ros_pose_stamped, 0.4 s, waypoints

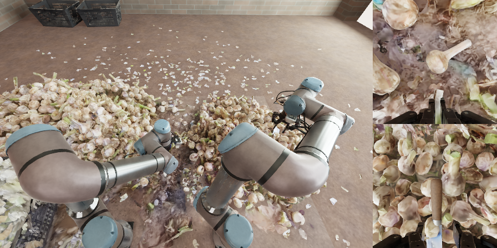R 479 -595 237, -1 0 -100, 57 82 0, 45. L 417 51 40, 0 0 -100, 98 -20 0, 9. Camera -67 -54 964, 63 -2 -78, -2 -100 1
right_pose: {position: {x: 0.4791, y: -0.5952, z: 0.2372}, orientation: {x: -0.301, y: -0.954, z: -0.001, w: 0.004}}
right_gripper: {position: 0.0447}
left_pose: {position: {x: 0.4171, y: 0.0509, z: 0.0401}, orientation: {x: -0.774, y: -0.634, z: -0.001, w: 0.002}}
left_gripper: {position: 0.0094}

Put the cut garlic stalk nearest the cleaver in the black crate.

right_pose: {position: {x: 0.4790, y: -0.5951, z: 0.2373}, orientation: {x: -0.301, y: -0.954, z: 0.002, w: -0.002}}
right_gripper: {position: 0.0445}
left_pose: {position: {x: 0.4216, y: 0.0554, z: 0.0517}, orientation: {x: -0.767, y: -0.642, z: -0.001, w: 0.000}}
left_gripper: {position: 0.0003}
